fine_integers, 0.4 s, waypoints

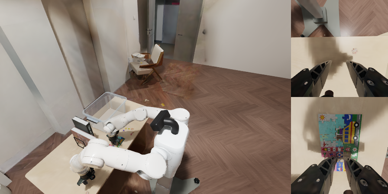R 504 18 15, 0 0 -100, -100 -8 0, 23. L 420 361 72, 0 0 -100, -8 100 0, 39. Camera -158 501 1169, 43 -67 -61, -84 -54 0
50352,1789,1510,23070,-21296,70,2338,41960,36068,7227,-1273,31368,9,3876

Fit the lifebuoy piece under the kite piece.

50654,1321,1754,23043,-21391,-56,0,41964,35977,7234,-1276,31371,19,3964
